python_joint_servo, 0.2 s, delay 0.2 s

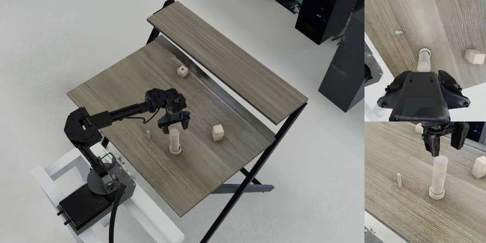R joints -9 -9 21 1 77 -78, 255 -35 153, 0 -2 -100, 93 -38 0, 47. Camera -183 -590 1283, 35 41 -84, 76 -65 -1
arm.servo_j([-0.165, -0.153, 0.375, 0.022, 1.348, -1.353])
arm.gripper.move(0.047)

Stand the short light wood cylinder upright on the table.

arm.servo_j([-0.160, -0.158, 0.411, 0.025, 1.306, -1.350])
arm.gripper.move(0.048)
